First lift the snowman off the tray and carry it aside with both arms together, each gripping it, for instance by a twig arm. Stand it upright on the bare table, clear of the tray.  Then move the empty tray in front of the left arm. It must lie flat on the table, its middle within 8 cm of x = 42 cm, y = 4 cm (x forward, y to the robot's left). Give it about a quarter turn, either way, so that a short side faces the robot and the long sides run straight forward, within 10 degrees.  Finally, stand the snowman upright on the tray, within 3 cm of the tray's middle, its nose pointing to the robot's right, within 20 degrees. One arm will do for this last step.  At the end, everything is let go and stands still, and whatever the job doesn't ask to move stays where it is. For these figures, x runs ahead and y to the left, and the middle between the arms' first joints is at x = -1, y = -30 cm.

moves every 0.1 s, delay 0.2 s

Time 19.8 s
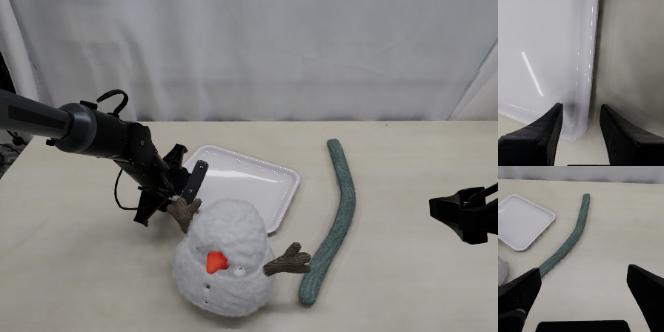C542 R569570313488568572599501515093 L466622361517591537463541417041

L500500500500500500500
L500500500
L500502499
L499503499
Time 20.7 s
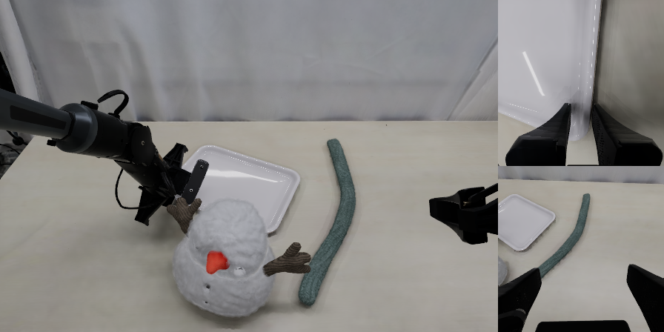C542 R569570313488568572599501515093 L466622361516592536462540416020

L499510500
L499510500
L500510500498500501484
L500510500498500501484
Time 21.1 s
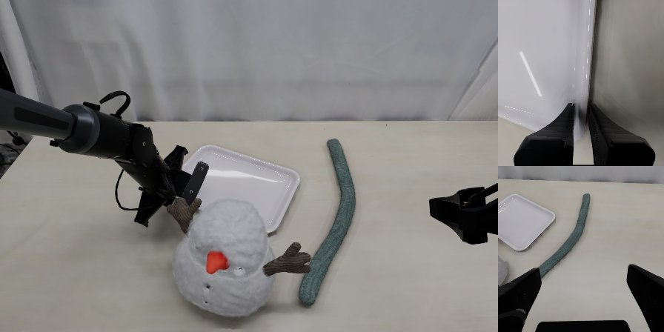C542 R569570313488568572599501515093 L466623361516592536462539416016

L499510499498500501486
L499510498498499501486
L499510498497499501487
L499510498
L498509497
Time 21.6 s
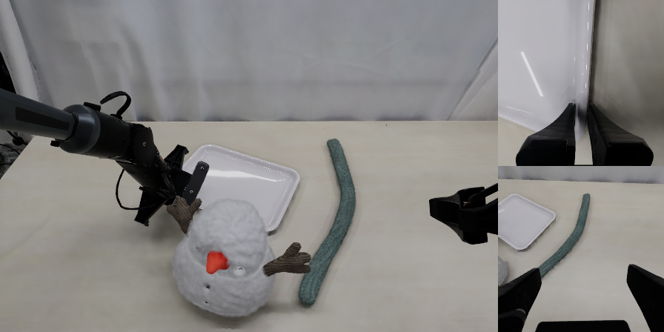C542 R569570313488568572599501515093 L466623362516592537462540416014

L498509495497500501490
L498509494497500501490
L498508494
L498508494497500501490
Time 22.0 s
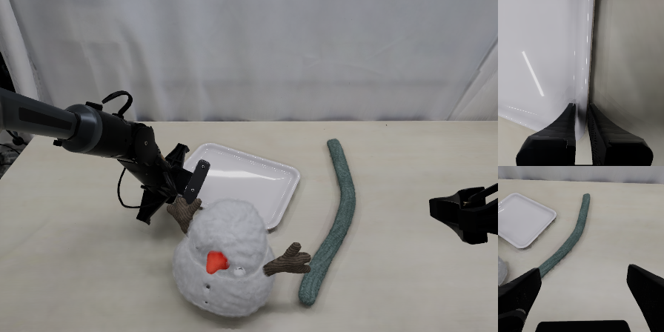C542 R569570313488568572599501515093 L466623363516591537462540417014

L498508494497500501490
L498508494497500501490
L498501494497500501490
L498494494497500501490
L494490492497493500490
L490486489498486500490
L486487486498479500490
L483490485498475500490
L483492485498473500490
L482493485499473500490
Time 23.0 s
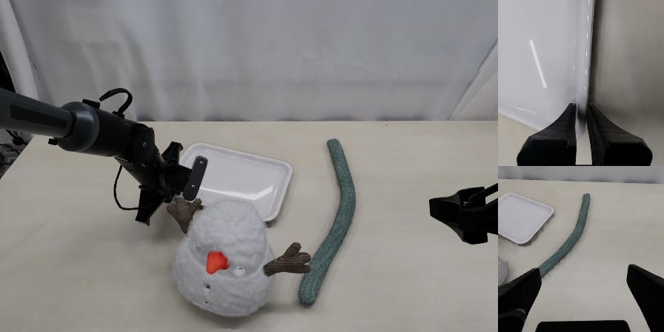C542 R569570313488568572599501515093 L464621361510592538474540412013

L482494484499472500490
L481494484499472500490
L481494484499472500490
L480494484499472500490
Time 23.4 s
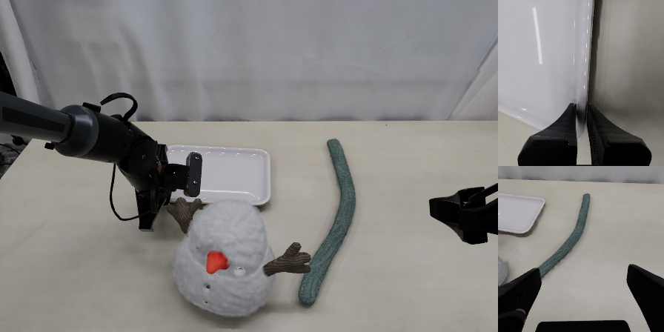C542 R569570313488568572599501515093 L459621358499592540499540408012

L480493484499472500490
L481493485499472500490
L481493485500472500490
L482492485500472500490
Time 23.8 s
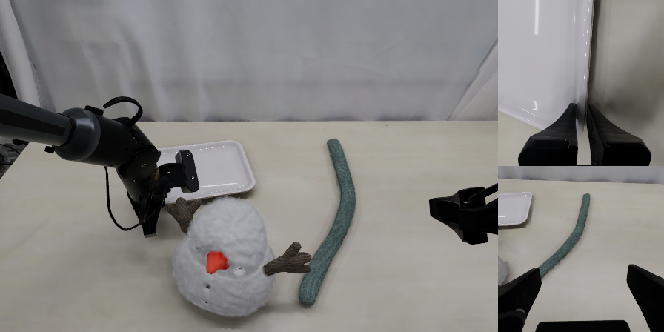C542 R569570313488568572599501515093 L454621354488592537525539411012

L482492485500472500490
L482492485500472500490
L483491486501473500490
L484490487501473500490
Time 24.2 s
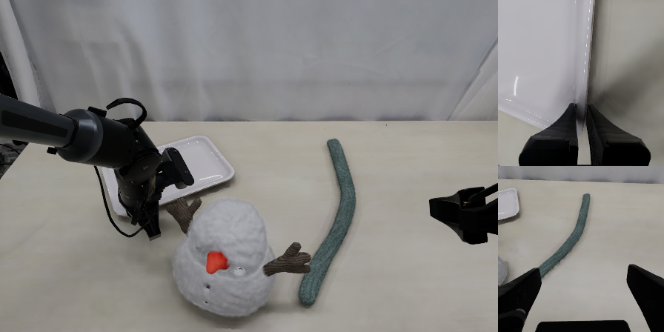C542 R569570313488568572599501515093 L449621350477592531549538422011

L485490488502473499490
L485490489502473499490
L486490490502473499490
L486490490502473499490
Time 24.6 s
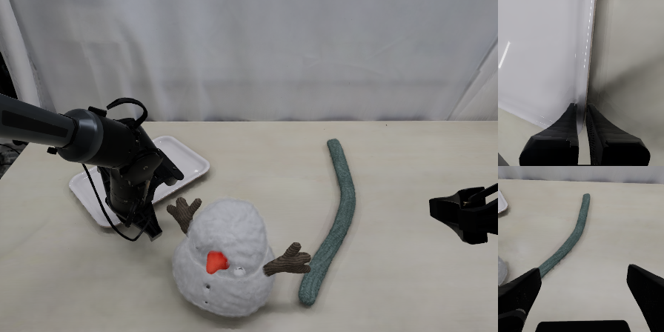C542 R569570313488568572599501515093 L444620346468592523568539438011

L486491490502472499490
L486491490502472499490
L486492490502472499490
L486492490502472499491
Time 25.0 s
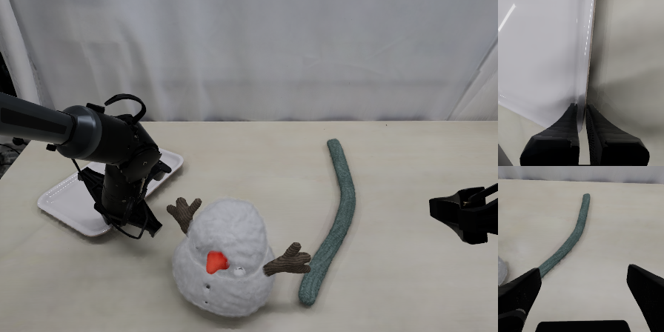C542 R569570313488568572599501515093 L439619342462591513583540462010

L486492490502472499491
L487492490502472499491
L491497493501479499491
L495501497502486499491
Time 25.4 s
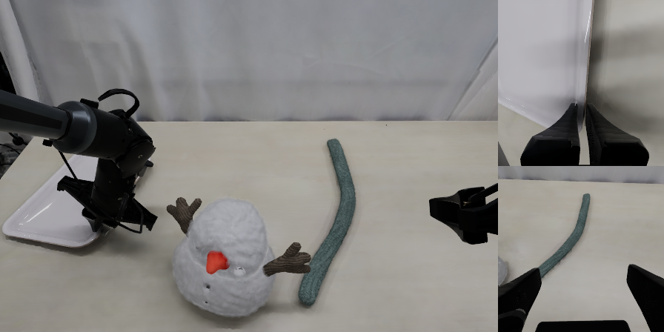C542 R569570313488568572599501515093 L434619338459591502590541488010

L498504499502492499491
L500504500502494499491
L500505501502495499491
L500506501502495498491
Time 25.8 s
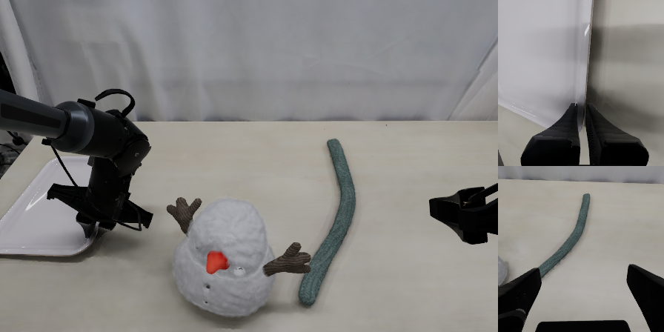C542 R569570313488568572599501515093 L432620336458591497591542498009

L500507501502495498491
L501505502502495498491
L501502502502496498491
L502501502503497498491
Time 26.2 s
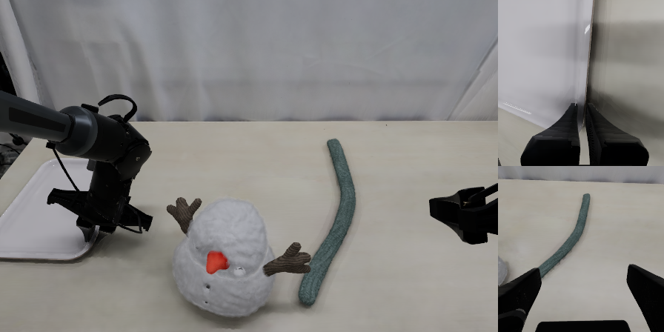C542 R569570313488568572599501515093 L432622336457590496590543500010

L502501502503497497491
L502501502502497498491
L502501501502498498491
L502501501502498498491
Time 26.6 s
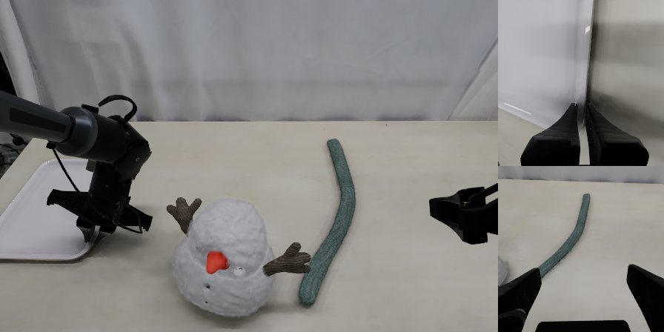C542 R569570313488568572599501515093 L431622336457590496590543501009

L502501501502498498491
L502501501502498498491
L502501501502498498491
L502501501
L502501501
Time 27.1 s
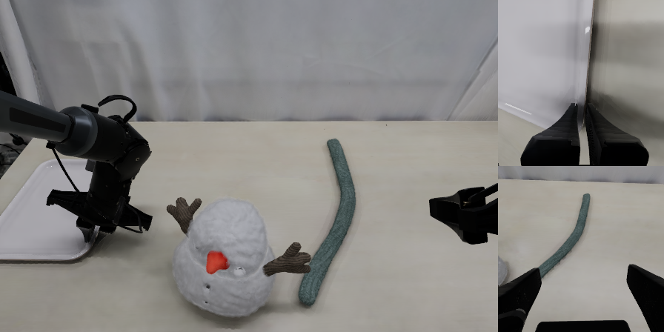C542 R569570313488568572599501515093 L431622336457590496590543502009

L502500501501499498514
L503499501501499498513
L504496501501499498522
L504491500500501500513
L509480500500504500519
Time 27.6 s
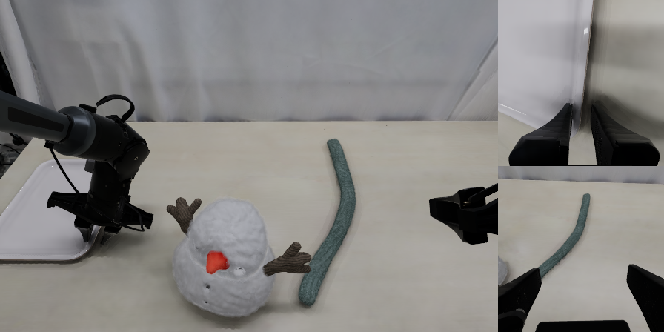C542 R569570313488568572599501515093 L431623336460591495591540506026

L515470500499505499513
L520457490497514492524
L521446481495522485518
L519448473495530481523
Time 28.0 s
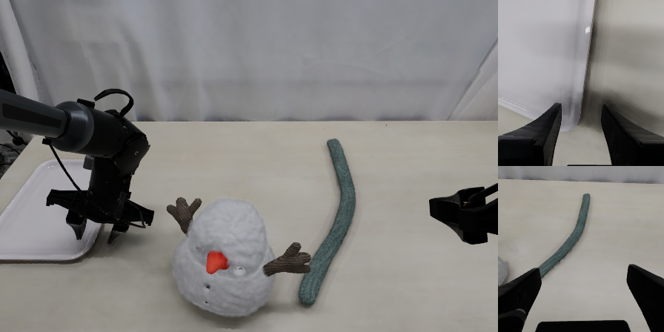C542 R569570313488568572599501515093 L434619336462592495592539506048

L516456467496533480515
L518463468499534481518
L523465473503534480511
L532465480507535481513
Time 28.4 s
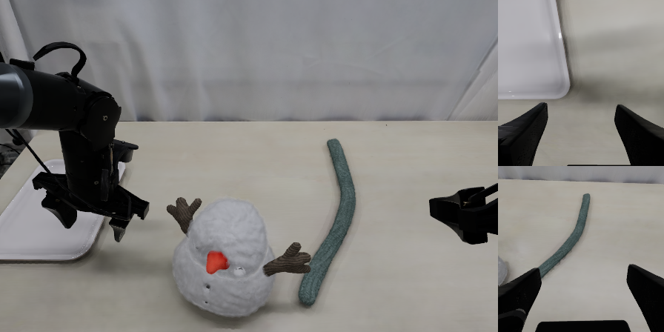C542 R569570313488568572599501515093 L440605327481598498596518480078

L539465483510536481508
L546463486512536482508
L552462486513536483505
L557459485515535483500
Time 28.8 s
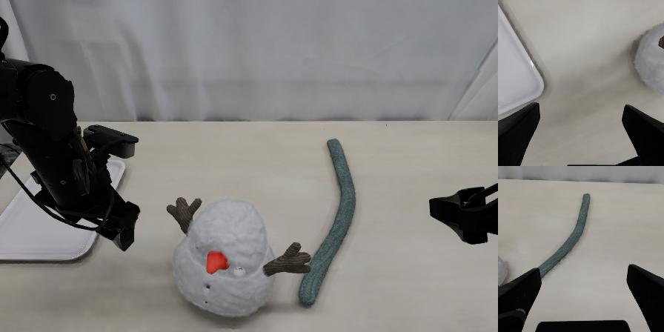C542 R569570313488568572599501515093 L450595321504600506587499450094

L560458483516535483500
L561456481516534483500
L562454479516533484500
L552457481515528486500
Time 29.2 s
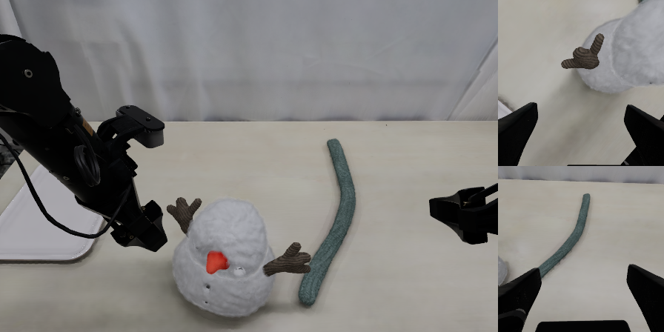C542 R569570313488568572599501515093 L467584316528595514564493423097

L543459484514523488500
L526470490511515492500
L514479495508509495500
L507485498506506498500
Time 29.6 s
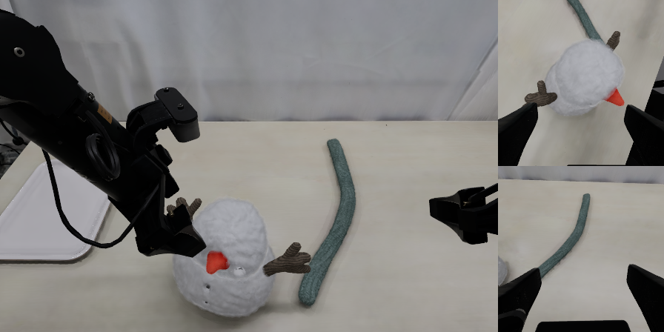C542 R569570313488568572599501515093 L483575311544588515542494409097

L504487499505505499500
L504488498505505499500
L503488498505505499500
L502491498504504499500
